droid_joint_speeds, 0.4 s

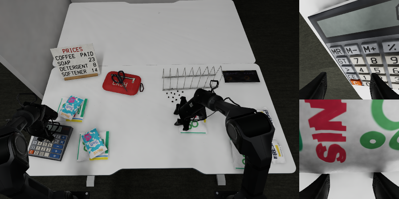R joints 15 124 -74 30 43 83, 368 -126 15, 0 36 -93, -100 1 0, 51. L joints 20 106 -57 33 47 25, 271 502 71, -9 41 -91, -49 -81 -32, 52. Camera 14 -7 861, 48 2 -88, 0 -100 -2

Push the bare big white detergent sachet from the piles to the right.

[-0.40, -0.05, 0.12, 0.01, 0.09, -0.43, 0.48, 0.00, 0.00, 0.00, 0.00, 0.00, 0.00, 0.48]
